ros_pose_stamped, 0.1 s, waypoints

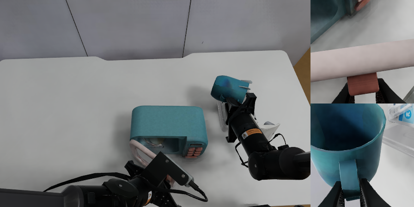R 322 -272 147, 93 4 -38, -38 17 -91, 14. L 125 -56 99, 30 -40 -87, -73 -68 6, 19. Camera 11 -30 720, 49 -3 -87, -6 -100 0
right_pose: {position: {x: 0.3220, y: -0.2723, z: 0.1471}, orientation: {x: -0.545, y: 0.625, z: -0.347, w: 0.438}}
right_gripper: {position: 0.0137}
left_pose: {position: {x: 0.1253, y: -0.0560, z: 0.0988}, orientation: {x: 0.890, y: -0.377, z: 0.222, w: 0.130}}
left_gripper: {position: 0.0193}

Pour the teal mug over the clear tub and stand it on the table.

right_pose: {position: {x: 0.3154, y: -0.2786, z: 0.1513}, orientation: {x: -0.662, y: 0.511, z: -0.410, w: 0.363}}
right_gripper: {position: 0.0000}
left_pose: {position: {x: 0.1553, y: -0.0882, z: 0.0972}, orientation: {x: 0.940, y: -0.228, z: 0.241, w: 0.087}}
left_gripper: {position: 0.0171}
